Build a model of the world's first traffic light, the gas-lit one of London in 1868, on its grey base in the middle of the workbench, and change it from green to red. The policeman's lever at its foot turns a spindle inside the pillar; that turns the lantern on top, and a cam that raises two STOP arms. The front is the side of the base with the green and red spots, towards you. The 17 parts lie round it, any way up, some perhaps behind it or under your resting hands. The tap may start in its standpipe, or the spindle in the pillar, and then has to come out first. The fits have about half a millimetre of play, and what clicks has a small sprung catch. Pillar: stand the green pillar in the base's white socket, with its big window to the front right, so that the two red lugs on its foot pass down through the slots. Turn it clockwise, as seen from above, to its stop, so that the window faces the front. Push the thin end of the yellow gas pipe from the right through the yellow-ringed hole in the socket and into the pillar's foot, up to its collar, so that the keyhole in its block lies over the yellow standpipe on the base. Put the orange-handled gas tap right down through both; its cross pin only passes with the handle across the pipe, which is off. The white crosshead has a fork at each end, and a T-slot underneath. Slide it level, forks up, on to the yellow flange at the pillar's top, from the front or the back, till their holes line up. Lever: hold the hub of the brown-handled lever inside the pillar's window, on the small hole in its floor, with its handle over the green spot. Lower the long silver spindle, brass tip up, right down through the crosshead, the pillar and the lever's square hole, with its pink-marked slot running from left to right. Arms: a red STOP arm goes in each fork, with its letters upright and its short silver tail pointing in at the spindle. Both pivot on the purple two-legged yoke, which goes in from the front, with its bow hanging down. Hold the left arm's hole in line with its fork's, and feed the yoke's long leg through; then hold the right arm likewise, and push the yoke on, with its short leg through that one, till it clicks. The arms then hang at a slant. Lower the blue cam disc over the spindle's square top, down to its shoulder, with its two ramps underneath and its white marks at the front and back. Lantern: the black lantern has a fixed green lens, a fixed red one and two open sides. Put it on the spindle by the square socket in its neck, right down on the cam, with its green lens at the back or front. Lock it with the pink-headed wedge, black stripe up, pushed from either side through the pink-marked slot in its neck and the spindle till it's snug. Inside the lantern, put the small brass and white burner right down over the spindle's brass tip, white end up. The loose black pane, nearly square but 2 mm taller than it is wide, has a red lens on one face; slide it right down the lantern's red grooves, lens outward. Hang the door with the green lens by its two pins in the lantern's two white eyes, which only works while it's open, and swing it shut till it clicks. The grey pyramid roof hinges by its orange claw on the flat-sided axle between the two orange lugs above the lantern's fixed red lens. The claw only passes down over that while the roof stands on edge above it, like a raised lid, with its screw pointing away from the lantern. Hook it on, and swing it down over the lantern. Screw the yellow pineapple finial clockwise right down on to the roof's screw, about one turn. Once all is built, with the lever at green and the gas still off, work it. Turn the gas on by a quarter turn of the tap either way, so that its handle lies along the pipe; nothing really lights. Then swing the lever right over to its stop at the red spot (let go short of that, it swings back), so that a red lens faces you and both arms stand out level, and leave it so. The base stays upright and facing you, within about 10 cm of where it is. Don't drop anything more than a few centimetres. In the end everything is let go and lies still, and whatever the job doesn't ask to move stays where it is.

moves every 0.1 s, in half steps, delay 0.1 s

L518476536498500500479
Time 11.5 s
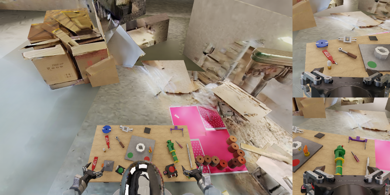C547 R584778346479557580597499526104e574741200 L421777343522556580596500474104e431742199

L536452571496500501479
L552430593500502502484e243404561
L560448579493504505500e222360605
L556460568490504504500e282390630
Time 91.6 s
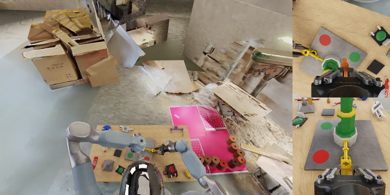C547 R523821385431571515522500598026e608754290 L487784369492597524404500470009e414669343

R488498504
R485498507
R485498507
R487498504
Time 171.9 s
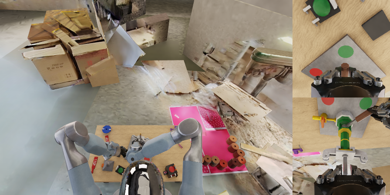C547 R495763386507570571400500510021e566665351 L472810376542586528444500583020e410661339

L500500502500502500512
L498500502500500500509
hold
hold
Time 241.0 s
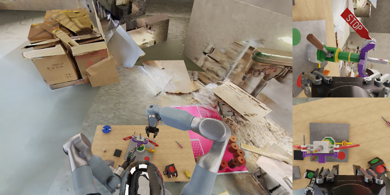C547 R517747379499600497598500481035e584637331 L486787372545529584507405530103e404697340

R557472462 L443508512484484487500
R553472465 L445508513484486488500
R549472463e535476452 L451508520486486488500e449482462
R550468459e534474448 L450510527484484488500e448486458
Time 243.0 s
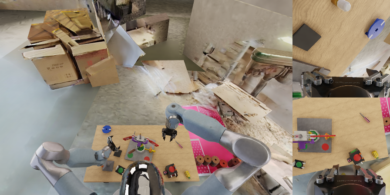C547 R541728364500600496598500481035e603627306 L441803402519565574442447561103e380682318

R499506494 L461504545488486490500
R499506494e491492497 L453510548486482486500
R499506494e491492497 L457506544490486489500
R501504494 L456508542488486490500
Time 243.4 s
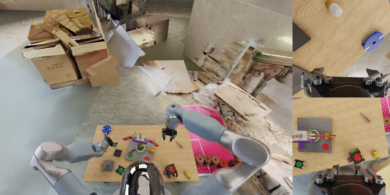C547 R541728364499600496598500481035e603627305 L432805411517571569430459559103e379681318

R501504494 L450518543482482487500
R499504494 L459508543488484492500
R499506494 L457508544488484492500
R499506494 L454518542484484487500
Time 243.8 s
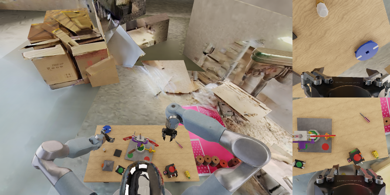C547 R541728364500600496598500481035e602626305 L424808418516577562421472554103e380682320

R499506496 L457510544488486492500
R499506496 L456512542488486492500
R499504494 L462514539486486488500
R501504494 L454512540488484492500
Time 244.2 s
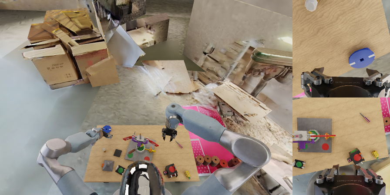C547 R541728364500600496598500481035e602626305 L417811425517582555414486548103e383685323

R501506496 L472506525493490497500
R501506496 L481506519493494497500
R499506496 L483508519493494493500
R499506496 L477506522495492495500
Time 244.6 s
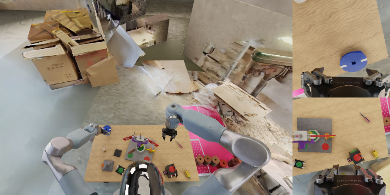C547 R541728364500600496598500481035e602626305 L411812430517585551410493543103e386687326

R499506496 L480506515495494497500
R499506496 L488504512496496499500
R499506496 L490504512496496499500
R501504496 L491504510
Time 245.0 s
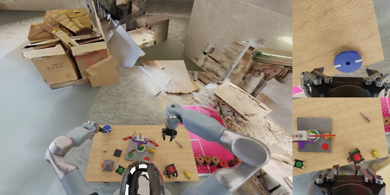C547 R541728364500600496598500481035e602626305 L408813433517586548408497539103e388689328

R501502496 L491504510498496498500
L491506508497496496500
L495504507497498496500
L494504503
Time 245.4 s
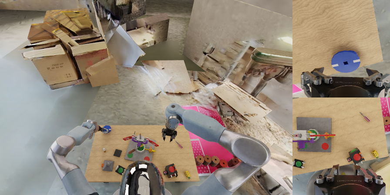C547 R541728363500600496598499481035e602626305 L406814435518586547407500537103e389691329

hold
hold
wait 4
L504520512
L507536519
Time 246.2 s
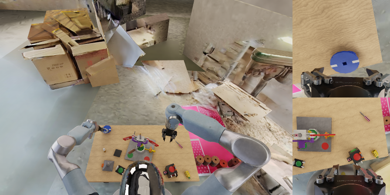C547 R541728363500600495598500481035e602626305 L406815435518587546407500536103e390692330

L507532515
L500526514
L501524516
L502520510
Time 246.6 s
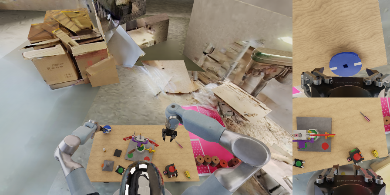C547 R541728363500600495598500481035e602626305 L408821438519587546407500537103e395698334

L500516510
L500514510
L501512508
L499506504e514500510
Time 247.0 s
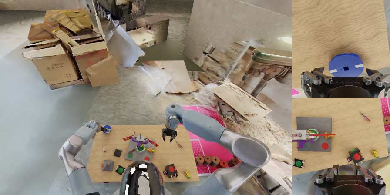C547 R541728363500600495598499481035e602626305 L408825440518587546407500537103e398701336

L499506506e516500512
L497508505
L495508507
L499512504
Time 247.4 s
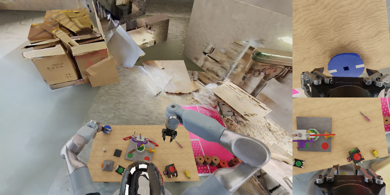C547 R541728363500600495598499481035e602626305 L409826441519587546407500536103e400702337

L499508504
L498502500500500500466
L498500500500500500466
L498500500500500500475
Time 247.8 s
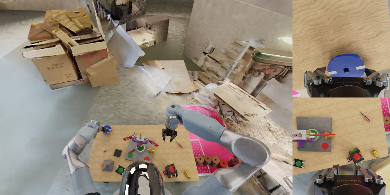C547 R541728363500600495598499481035e602626305 L409827442519587546407500537091e401704338

L498500500500500500483
L498500500500500500483
L498500500500500500483
hold
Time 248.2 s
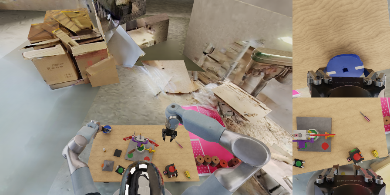C547 R541728363500600495598499481035e602626305 L409827442519587546407501537088e401703338

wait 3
L500474498
L502448498500502500490
L525428490502516500490
L551426475500530500490
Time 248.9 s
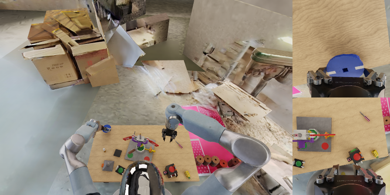C547 R541728363500600495598499481035e602626305 L410821441520587546408501539088e399698337

L571428464500536500490
L573430465500538500490
L575432461500538498490
L571432464502538500490
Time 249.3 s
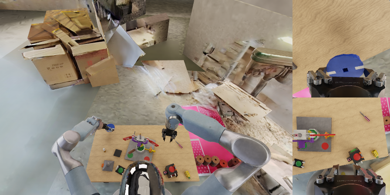C547 R541728363500600495598499481035e602626305 L424807434531587539421501561088e396685335

L569430462500538500490
L571430462500538498490
L571430466502538500490
L573432463500540500490e523444502
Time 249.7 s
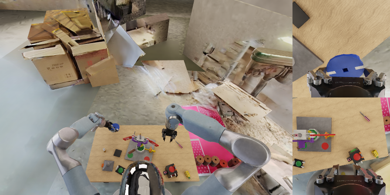C547 R541728363500600495598499481035e602626305 L438794426541587529441501581088e396674333

L575432463500540500490e527444504
L569432466502538502490
L569432462500538500490
L573432462500538500490
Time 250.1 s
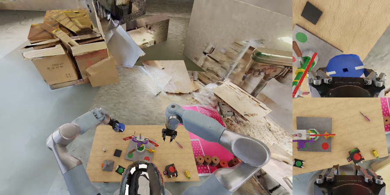C547 R541728363500600495598499481035e602626305 L453780419547587516466502594088e401664334

L571432466502538500490
L575430465502540500490
L573430465502540500490
L573430465502538500490
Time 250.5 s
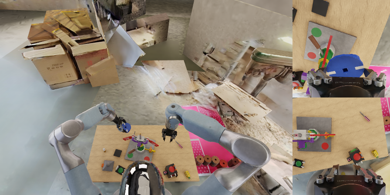C547 R541728363500600495598499481035e602626305 L468767410550587501494502600088e407657335

L571436466502538500490
L571438464500540500490
L563448467502536500490
L556456470504530499490
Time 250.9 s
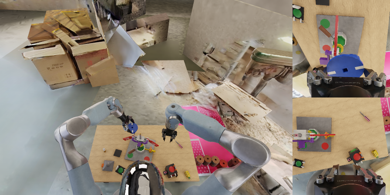C547 R541728363500600495598499481035e602626305 L482755402548587487522502598088e414651336

L542468473500524500490
L538478473500522500490
L533484478502520500490
L531486479502518500490
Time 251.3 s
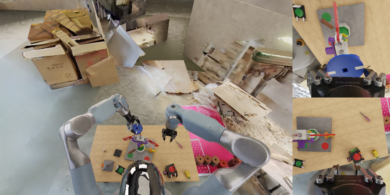C547 R541728363500600495598499481035e602626305 L491750396545587479538502592088e420649337

L525486482500516500490
L520490485500512500490
L513500494502506500490
L508510497
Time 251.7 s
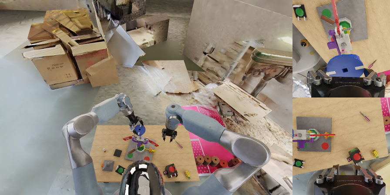C547 R541728363500600495598499481035e602626305 L496748393543587475547502588088e423648338

L506512497500504500490
L503512495
L504510497
L504510497502504500490
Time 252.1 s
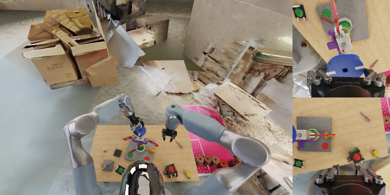C547 R541728363500600495598499481035e602626305 L497750392543587474549502587088e424649339

L503510495
L503506495
hold
hold
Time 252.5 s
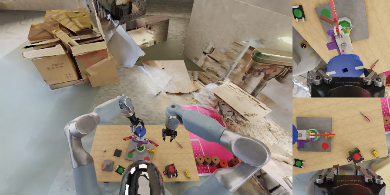C547 R541728363500600495598499481035e602626305 L497751392542587474550502587088e424649339

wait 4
L500502500
L498502498
L497504496
L495504497
L494504499
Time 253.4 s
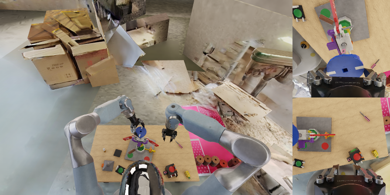C547 R541728363500600495598499481035e602626305 L498752391542587474550501586088e424649339

L494506501
L496508501
L496510501
L496512499e488514504
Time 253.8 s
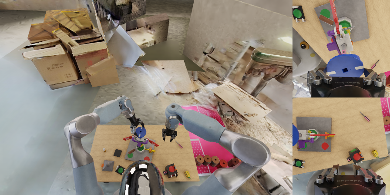C547 R541728363500600495598499481035e602626305 L497753391542587474550501586088e424650339

L496512501e488514504
L502512500
L500512500
L500512500
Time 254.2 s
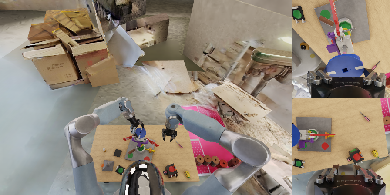C547 R541728363500600495598499481035e602626305 L497755391542587474550501586088e423652340

L498512500
L498514500
L498514500
L498514500
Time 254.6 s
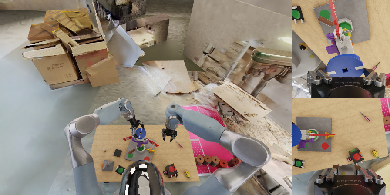C547 R541728363500600495598499481035e602626305 L497757391542587474550501586088e423653340

L498514500
L498514500
L498514500e490516504
L498514500e490516504
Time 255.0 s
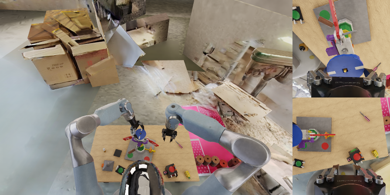C547 R541728363500600495598499481035e602626305 L497760391542587474550501586088e423654341

L500512500
L500510502
L500510502
L498512502
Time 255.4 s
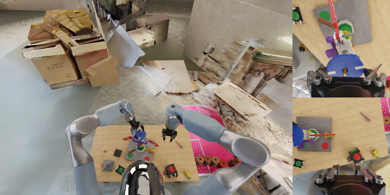C547 R541728363500600495598499481035e602626305 L497762390542587474550501586088e422656342

L498512502
L498512502
L498514502
L498514502
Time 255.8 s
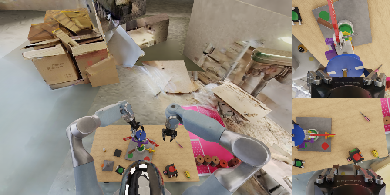C547 R541728363500600495598499481035e602626305 L497765390542587474550501586088e422658342

L498514502
L498514502e492516503
L498514500e490518504
L500510502
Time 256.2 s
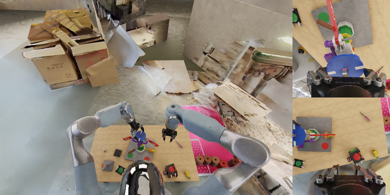C547 R541728363500600495598499481035e602626305 L497767390542587474551501586088e422659343

L500510502
L500512502
L500512502
L498512502
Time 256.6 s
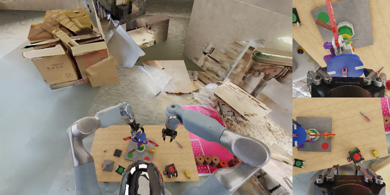C547 R541728363500600495598499481035e602626305 L497770390542587474550501586088e421661343

L498512502
L498514502
L500514502
L498508502
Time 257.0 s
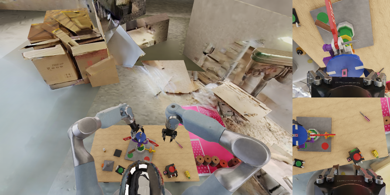C547 R541728363500600495598499481035e602626305 L497772390542587474550501586088e421662344

L500500500
hold
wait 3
L500500502500500500514
L500500502500500500511
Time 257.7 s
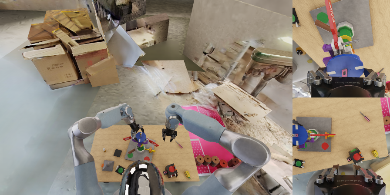C547 R541728363500600495598499481035e602626305 L497772390542587474550501586088e421662344

L500500502500500500508
hold
hold
hold
